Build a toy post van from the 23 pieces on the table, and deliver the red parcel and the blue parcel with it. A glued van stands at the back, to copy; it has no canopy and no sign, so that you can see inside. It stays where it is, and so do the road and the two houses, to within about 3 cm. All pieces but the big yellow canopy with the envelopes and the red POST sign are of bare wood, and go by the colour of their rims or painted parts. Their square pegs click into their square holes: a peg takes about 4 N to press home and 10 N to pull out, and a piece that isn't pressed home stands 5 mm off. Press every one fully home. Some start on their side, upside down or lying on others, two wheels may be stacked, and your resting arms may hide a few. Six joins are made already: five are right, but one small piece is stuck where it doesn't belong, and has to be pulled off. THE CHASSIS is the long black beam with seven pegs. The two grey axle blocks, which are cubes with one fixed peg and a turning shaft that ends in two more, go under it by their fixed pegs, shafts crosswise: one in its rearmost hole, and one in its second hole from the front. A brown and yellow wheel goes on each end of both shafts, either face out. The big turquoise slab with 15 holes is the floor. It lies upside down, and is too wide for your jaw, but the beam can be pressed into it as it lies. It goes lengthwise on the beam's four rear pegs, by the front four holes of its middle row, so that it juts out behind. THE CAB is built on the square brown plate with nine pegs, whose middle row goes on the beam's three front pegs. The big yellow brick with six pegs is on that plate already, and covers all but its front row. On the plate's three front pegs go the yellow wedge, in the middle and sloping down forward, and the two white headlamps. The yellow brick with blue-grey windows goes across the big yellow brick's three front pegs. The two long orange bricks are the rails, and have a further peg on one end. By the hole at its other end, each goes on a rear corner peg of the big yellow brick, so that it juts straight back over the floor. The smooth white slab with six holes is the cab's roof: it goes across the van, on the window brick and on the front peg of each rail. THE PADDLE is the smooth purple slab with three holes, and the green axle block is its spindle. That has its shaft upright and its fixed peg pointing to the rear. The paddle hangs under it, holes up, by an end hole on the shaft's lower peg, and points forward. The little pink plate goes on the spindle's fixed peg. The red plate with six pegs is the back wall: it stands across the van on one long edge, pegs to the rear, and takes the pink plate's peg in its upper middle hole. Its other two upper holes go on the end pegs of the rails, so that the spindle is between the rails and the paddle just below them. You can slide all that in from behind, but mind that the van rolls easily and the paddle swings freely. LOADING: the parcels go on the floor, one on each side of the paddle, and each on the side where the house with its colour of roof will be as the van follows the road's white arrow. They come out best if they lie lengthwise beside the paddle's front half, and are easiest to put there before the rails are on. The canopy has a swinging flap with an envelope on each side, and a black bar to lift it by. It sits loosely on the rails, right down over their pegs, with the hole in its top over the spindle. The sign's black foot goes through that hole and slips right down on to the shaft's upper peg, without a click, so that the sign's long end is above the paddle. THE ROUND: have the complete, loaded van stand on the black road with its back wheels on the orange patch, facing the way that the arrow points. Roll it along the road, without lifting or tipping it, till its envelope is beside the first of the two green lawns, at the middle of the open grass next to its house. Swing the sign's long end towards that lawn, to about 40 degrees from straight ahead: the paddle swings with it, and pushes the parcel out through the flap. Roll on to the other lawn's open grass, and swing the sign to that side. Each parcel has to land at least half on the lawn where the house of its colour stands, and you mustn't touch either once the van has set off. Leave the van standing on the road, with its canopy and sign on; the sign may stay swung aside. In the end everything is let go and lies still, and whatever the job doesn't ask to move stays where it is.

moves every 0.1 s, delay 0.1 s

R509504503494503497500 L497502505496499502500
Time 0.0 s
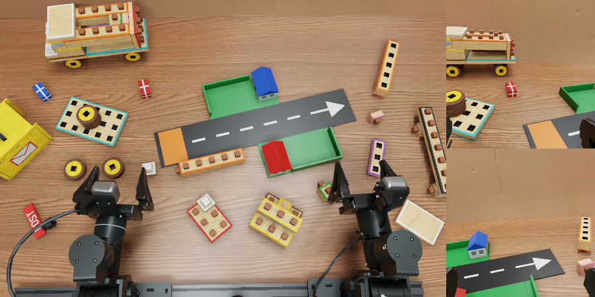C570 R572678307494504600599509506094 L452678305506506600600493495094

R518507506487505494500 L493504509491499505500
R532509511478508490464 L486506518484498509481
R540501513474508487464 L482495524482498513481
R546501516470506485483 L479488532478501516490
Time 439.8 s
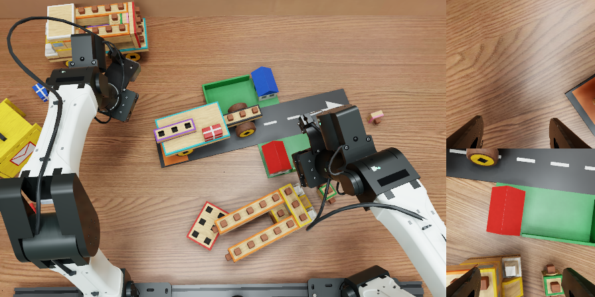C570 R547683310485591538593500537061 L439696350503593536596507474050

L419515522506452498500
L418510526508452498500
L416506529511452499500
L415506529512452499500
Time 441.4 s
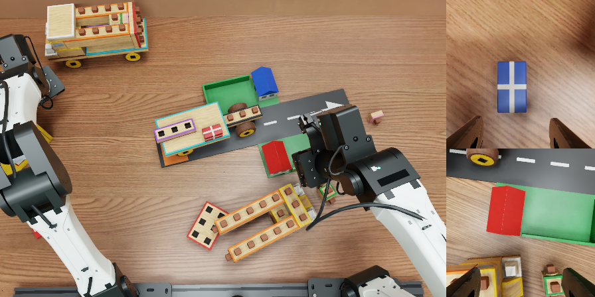C570 R547683310485591538593500537061 L388712367469587538577500564050

L497500500
L498501499
hold
hold
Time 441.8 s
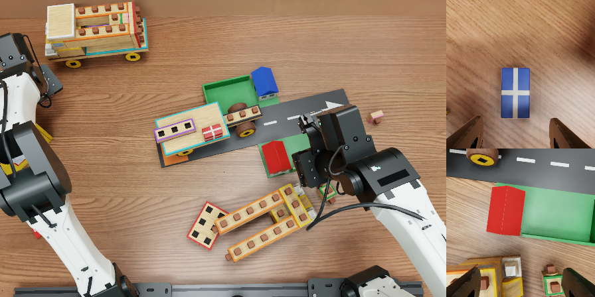C570 R547683310485591538593500537061 L387712366468587538576500565050

hold
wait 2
L498507503
L495513505501499500500
L496513504
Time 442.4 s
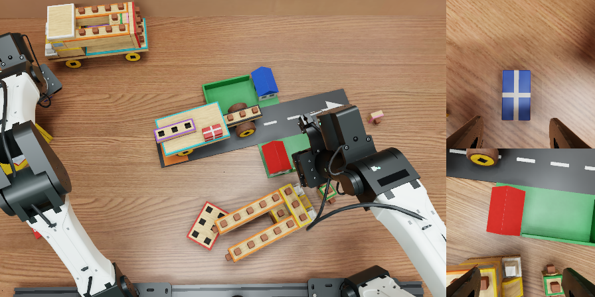C570 R547683310485591538593500537061 L386713368468586539576500565050

L496514503
L496510505
L496509506
L497509505
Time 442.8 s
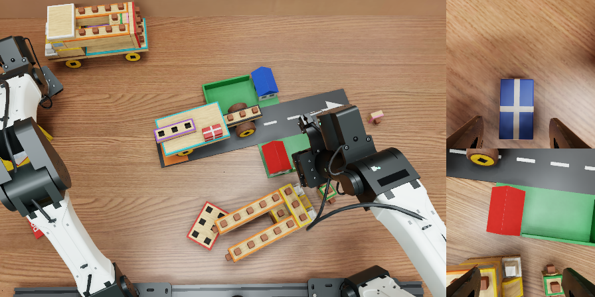C570 R547683310485591538593500537061 L385718369468587538576500565050

L498506504
L497505504
L497505504
L497507504
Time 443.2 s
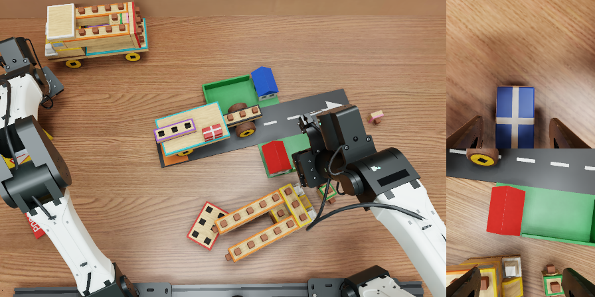C570 R547683310485591538593500537061 L384720370467587538576500565050

L498506503
L499504502
hold
hold
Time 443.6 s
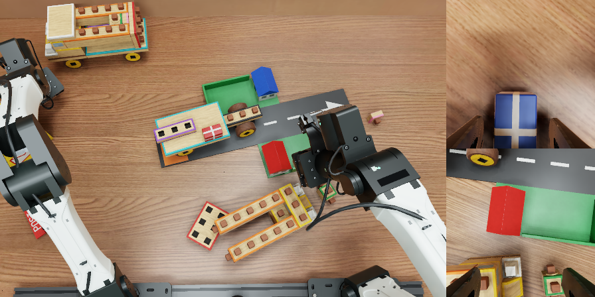C570 R547683310485591538593500537061 L384721370467587538576500566050

hold
hold
L500500500500501500460
L500500500500501500460
L501500500500501500471
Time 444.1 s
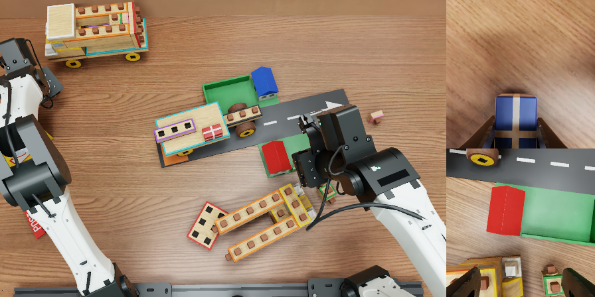C570 R547683310485591538593500537061 L383721370467586538575500566024

L501500500500501500476
L501500500500501500476
L502500500500501500476
hold
hold
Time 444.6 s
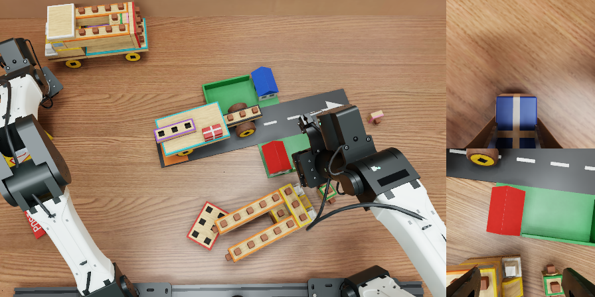C570 R547683310485591538593500537061 L383721371467586539576500565024

L502501499
L502501499
L502501499
L501501499
L501501499
L501501498
L501501498
L501501498
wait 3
L501492499
L502484499
L509464497499504499490
L516444497499508500490
L530425500501517501490
L540409507505524502490
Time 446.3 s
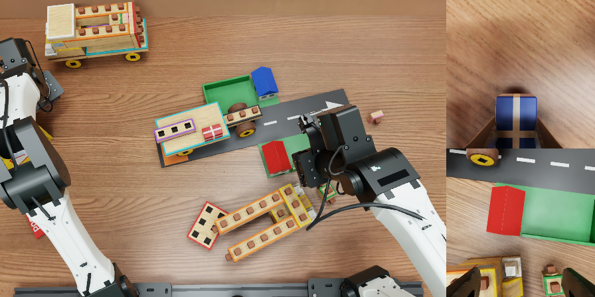C570 R547683310485591538593500537061 L388717364473591531579503561024

L556405509506533502490
L565410507506537502490
L571423503505541501490
L574433499504543501490
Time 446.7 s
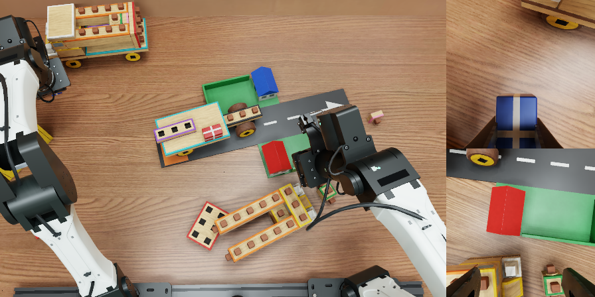C570 R547683310485591538593500537061 L407695362487592536595502531025

L577441498505545500490
L580444496506546500490
L584450495507548499490
L586455494509548498490
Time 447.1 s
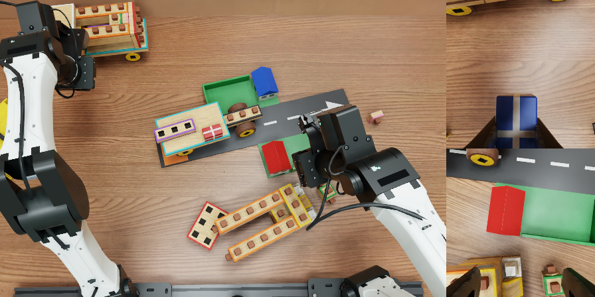C570 R547683310485591538593500537061 L432684358506594534599499486025

L587465492510549497490
L588472489509549496490
L588485485508548496490
L588496483508547495490
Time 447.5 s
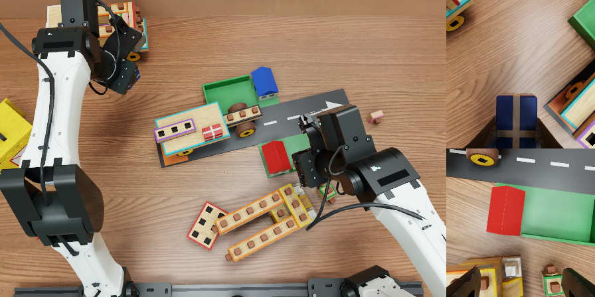C570 R547683310485591538593500537061 L460680355526592531580497440025

L584510482508545494490
L580518483508543493490
L565529485507535493490
L552538488505528494490
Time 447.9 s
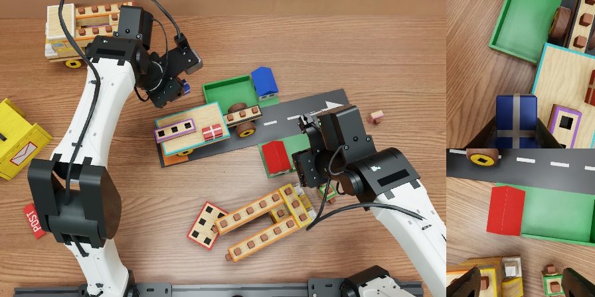C570 R547683310485591538593500537061 L485687351542588522546500411025

L531537490501518496490
L518531493499511497490
L510518496499506497490
L508508498499504498490
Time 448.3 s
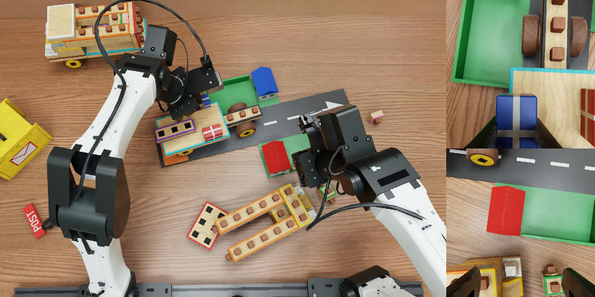C570 R547683310485591538593500537061 L491697348547586518534501406025

L507503498499503498490
L507503499499502498490
L507503499498502498490
L507503499498502498490
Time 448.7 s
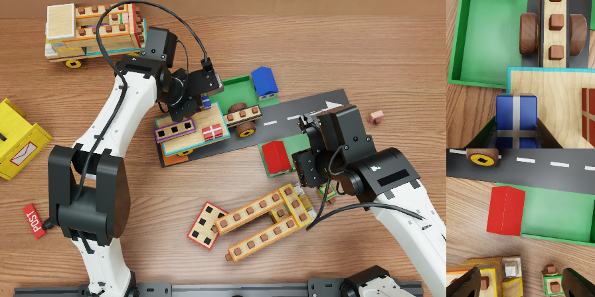C570 R547683310485591538593500537061 L492697348547586517533501405025

L506502499
L505498500
L503496501
L502496502
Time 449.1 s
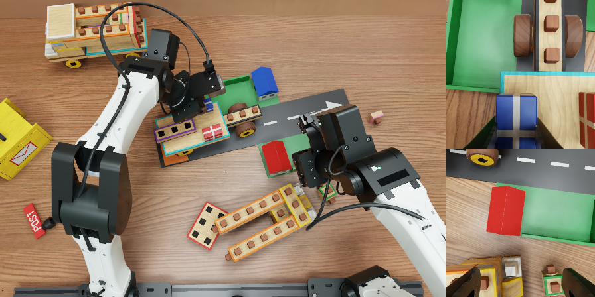C570 R547683310485591538593500537061 L493699347549586515531499405025

L501496502
L500496503
L500497502
L500499501
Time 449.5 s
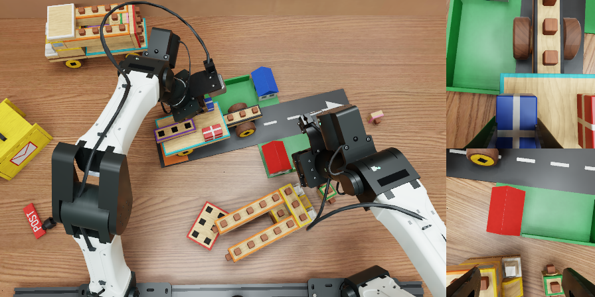C570 R547683310485591538593500537061 L493698348549586515531499405025

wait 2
L498503501
L497506502500499500490
L496508502
L495508502
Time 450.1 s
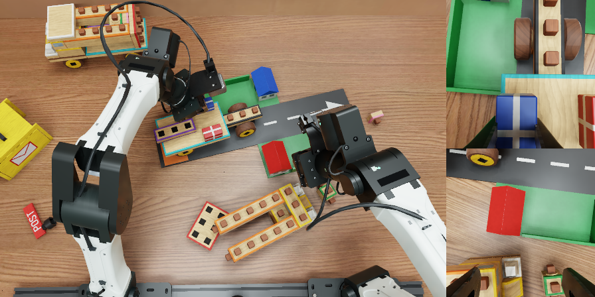C570 R547683310485591538593500537061 L493698348549586515531499405025

L495509501
L496510500
L497511499
L497511498
